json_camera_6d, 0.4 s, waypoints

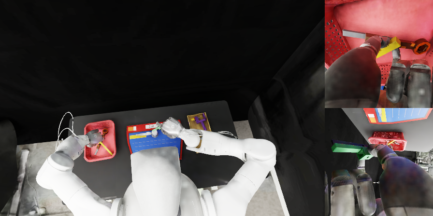R -12 112 1097, -45 2 89, 47 86 22, 15, tips -46 -82 193, -43 -106 194, -26 -77 96, -8 -80 90, 10 -87 79. L -432 227 1280, -20 28 94, 67 -66 34, 12, tips -43 85 190, -43 105 191, -25 79 99, -6 81 93, 14 87 83. Camera 1295, -1 -43 -90
{"right": {"position": [-0.012, 0.112, 1.097], "rotation": [0.763, -0.515, 0.391, 0.467, 0.857, 0.218], "gripper": 0.015, "thumb": [-0.046, -0.082, 0.193], "index": [-0.043, -0.106, 0.194], "middle": [-0.026, -0.077, 0.096], "ring": [-0.008, -0.080, 0.090], "little": [0.010, -0.087, 0.079]}, "left": {"position": [-0.432, 0.227, 1.280], "rotation": [-0.712, -0.699, 0.064, 0.674, -0.656, 0.339], "gripper": 0.012, "thumb": [-0.043, 0.085, 0.190], "index": [-0.043, 0.105, 0.191], "middle": [-0.025, 0.079, 0.099], "ring": [-0.006, 0.081, 0.093], "little": [0.014, 0.087, 0.083]}}

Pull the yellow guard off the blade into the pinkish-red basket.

{"right": {"position": [-0.014, 0.114, 1.098], "rotation": [0.817, -0.356, 0.455, 0.367, 0.928, 0.066], "gripper": 0.000, "thumb": [-0.046, -0.082, 0.193], "index": [-0.043, -0.106, 0.194], "middle": [-0.026, -0.077, 0.096], "ring": [-0.008, -0.080, 0.090], "little": [0.010, -0.087, 0.079]}, "left": {"position": [-0.432, 0.227, 1.280], "rotation": [-0.715, -0.697, 0.058, 0.671, -0.660, 0.338], "gripper": 0.033, "thumb": [-0.048, 0.075, 0.194], "index": [-0.046, 0.114, 0.194], "middle": [-0.025, 0.079, 0.099], "ring": [-0.006, 0.081, 0.093], "little": [0.014, 0.087, 0.083]}}
